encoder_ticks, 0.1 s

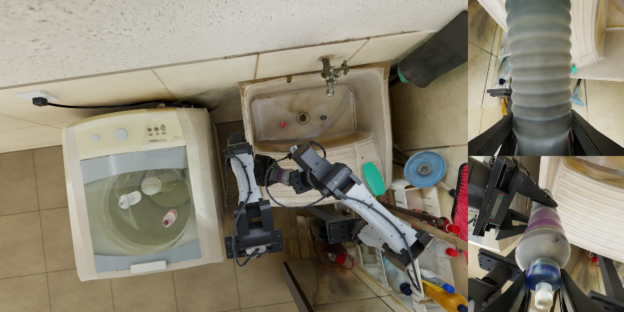R joints 38 92 85 -75 -15 27, 222 38 356, -6 29 -96, 20 -93 -29, 28. L joints 2 110 65 -73 43 -55, 241 83 242, -31 -70 -64, 92 -38 -3, 48. Camera 287 228 1379, 4 -1 -100, -14 -99 0
2482,3098,3013,1199,1878,2351,28,2075,3302,2792,1222,2543,1422,48

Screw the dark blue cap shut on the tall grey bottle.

2464,3079,2959,1265,1838,2689,0,2073,3301,2792,1215,2544,1423,5
